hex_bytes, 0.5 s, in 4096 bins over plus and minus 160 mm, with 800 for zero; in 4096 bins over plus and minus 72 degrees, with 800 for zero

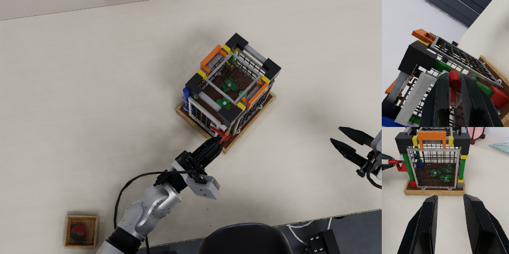R 282 762 211, -72 29 63, 65 -1 76, 25. L 58 830 218, 74 -7 67, 39 86 -34, 11. Camera 938, 0 96 29, 100 0 0

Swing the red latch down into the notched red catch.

800800800800800800B237F08A67F87B97FAA3DEA6
